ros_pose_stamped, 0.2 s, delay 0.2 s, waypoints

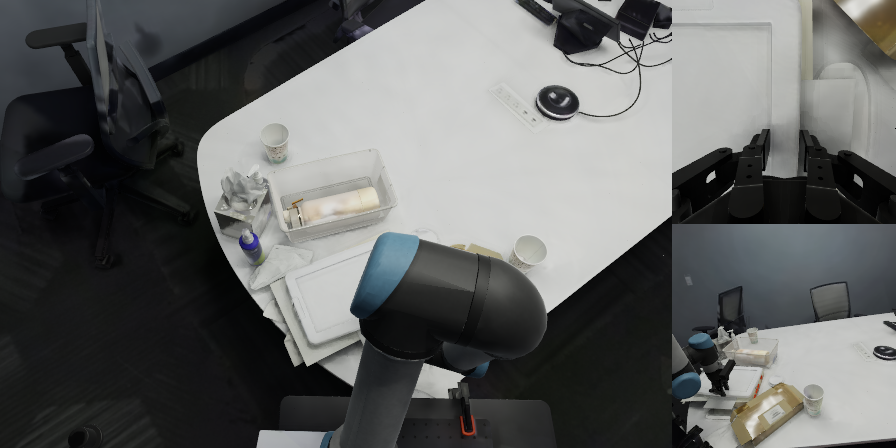R 416 34 86, 11 6 -99, -92 -37 -12, 27. Camera 31 171 1310, 46 -1 -89, -1 -100 0
pose: {position: {x: 0.4157, y: 0.0337, z: 0.0856}, orientation: {x: -0.827, y: 0.559, z: -0.029, w: 0.053}}
gripper: {position: 0.0272}

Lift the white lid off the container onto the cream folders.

pose: {position: {x: 0.4150, y: 0.0338, z: 0.0762}, orientation: {x: -0.828, y: 0.557, z: -0.029, w: 0.051}}
gripper: {position: 0.0044}
